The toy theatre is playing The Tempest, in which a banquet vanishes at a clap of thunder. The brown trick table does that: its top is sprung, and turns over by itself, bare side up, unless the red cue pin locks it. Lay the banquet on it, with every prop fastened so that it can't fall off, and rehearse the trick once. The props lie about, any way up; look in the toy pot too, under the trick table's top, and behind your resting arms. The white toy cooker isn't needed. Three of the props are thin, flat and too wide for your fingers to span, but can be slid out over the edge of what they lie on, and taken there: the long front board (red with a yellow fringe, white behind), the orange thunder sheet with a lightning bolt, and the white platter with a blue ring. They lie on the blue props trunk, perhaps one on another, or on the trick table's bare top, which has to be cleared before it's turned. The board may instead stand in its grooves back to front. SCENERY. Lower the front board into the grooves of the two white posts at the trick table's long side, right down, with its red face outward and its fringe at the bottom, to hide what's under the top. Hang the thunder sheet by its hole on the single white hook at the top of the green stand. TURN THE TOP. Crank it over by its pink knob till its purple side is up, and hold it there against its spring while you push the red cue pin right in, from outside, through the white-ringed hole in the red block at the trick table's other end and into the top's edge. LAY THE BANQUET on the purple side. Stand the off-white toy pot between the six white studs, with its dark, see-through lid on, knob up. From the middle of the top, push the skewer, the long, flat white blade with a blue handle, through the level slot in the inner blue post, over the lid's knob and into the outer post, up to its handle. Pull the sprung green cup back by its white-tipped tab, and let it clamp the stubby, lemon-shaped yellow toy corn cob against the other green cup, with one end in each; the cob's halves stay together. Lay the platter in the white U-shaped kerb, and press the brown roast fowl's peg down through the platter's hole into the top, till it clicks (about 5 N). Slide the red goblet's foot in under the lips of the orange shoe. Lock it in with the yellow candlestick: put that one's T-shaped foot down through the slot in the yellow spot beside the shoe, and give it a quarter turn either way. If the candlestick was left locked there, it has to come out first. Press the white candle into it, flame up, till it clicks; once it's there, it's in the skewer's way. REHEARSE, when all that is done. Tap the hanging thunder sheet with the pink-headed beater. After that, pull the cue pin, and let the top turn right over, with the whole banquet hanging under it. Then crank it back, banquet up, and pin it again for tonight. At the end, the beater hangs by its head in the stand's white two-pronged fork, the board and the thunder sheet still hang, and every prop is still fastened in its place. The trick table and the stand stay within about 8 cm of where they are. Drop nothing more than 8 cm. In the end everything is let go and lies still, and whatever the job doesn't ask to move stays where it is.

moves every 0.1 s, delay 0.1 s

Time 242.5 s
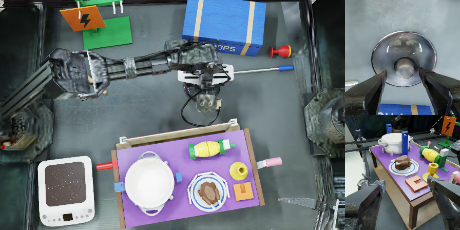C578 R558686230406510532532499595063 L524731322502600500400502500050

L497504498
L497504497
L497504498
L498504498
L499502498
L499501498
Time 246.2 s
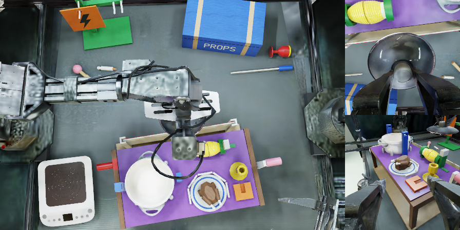C578 R558686230406510532532499595063 L506681286501600499400500493028

L488485480
L488488478
L485490474
L482489467500499500490
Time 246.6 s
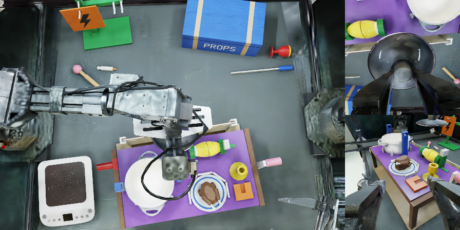C578 R558686230406510532532499595063 L501676277500600499400500491028

L487491474
L486495475500499500490
L484499473
L483499469500498499490
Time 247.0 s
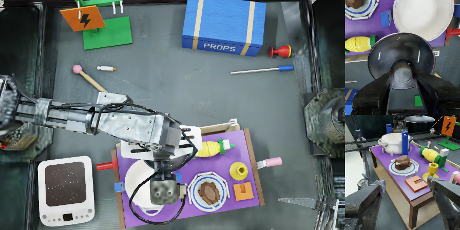C578 R558686230406510532532499595063 L495673267500600499401500490028

L487500473
L490501478
L492503483500499500490
L493503484
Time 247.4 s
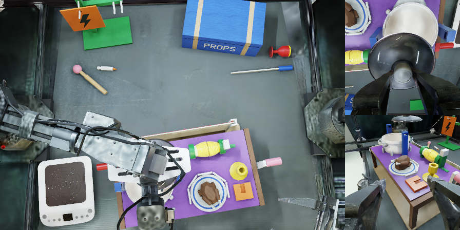C578 R558686230406510532532499595063 L490673257501600499401500489028

L494503486
L495502488500499500490
L496502491
L497501492
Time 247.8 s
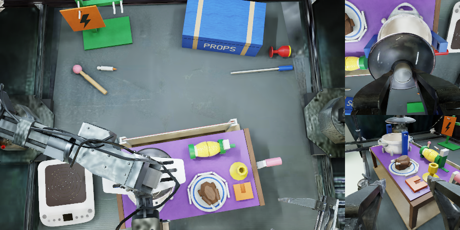C578 R558686230406510532532499595063 L488674252500600499401500487028

L497501493
L497501492
L497501492
L499501494
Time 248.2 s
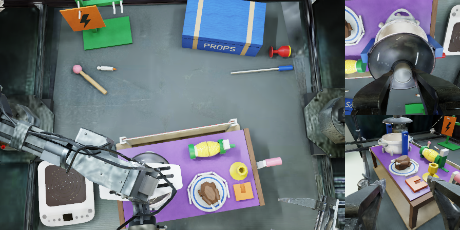C578 R558686230406510532532499595063 L486675250500600499401500487028

L500501497
L501500500
hold
L502500501
